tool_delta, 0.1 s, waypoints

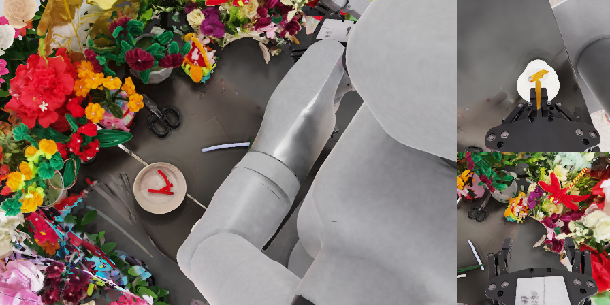R 121 1020 514, -73 56 39, 46 -3 89, 70. L 163 1171 405, 7 99 9, 49 5 -87, 5. Camera 1249, 0 96 28, 100 0 0

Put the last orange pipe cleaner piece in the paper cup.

L503500500499500500497
